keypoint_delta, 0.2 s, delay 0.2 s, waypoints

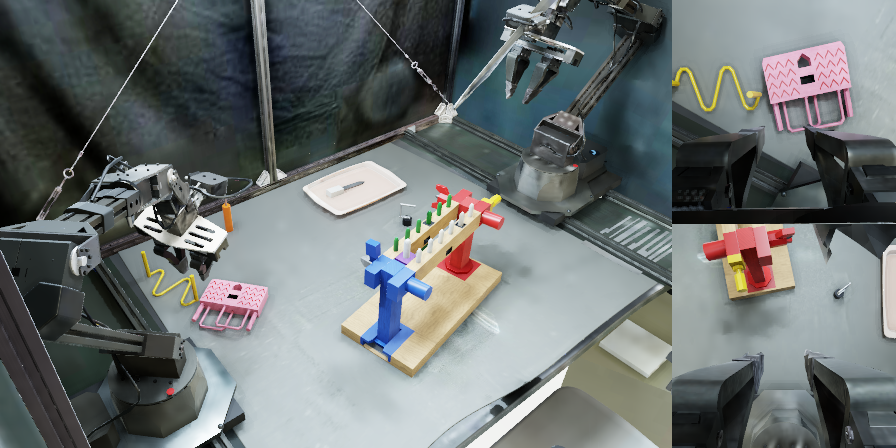R 341 447 992, -36 89 -29, -62 1 79, 28. L -239 639 717, 8 97 24, 91 3 -42, 32. Camera 755, 0 60 80, 100 0 0

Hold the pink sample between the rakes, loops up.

R492503494503504509509504502 L487535486495499511499501494
